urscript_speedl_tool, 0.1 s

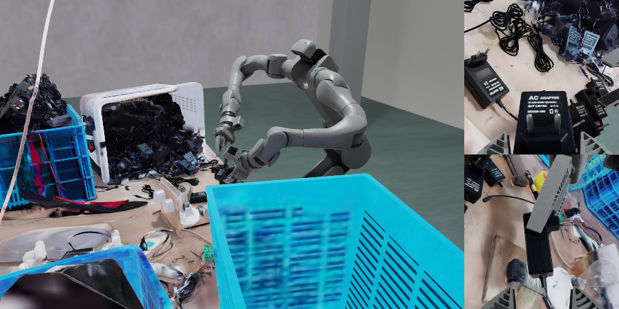R -42 658 1768, -10 46 -88, -64 -71 -30, 47. L -11 688 1643, -37 56 74, 45 -59 67, 58. Camera 843, 0 34 94, 100 0 0

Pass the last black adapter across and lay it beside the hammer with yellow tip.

speedl(in_tool([0.005, -0.064, -0.020, 0.09, 0.01, 0.10]), a=5) # right
rq_move(149) # right
speedl(in_tool([-0.073, -0.043, -0.076, 0.22, 0.14, 0.04]), a=5) # left
rq_move(219) # left
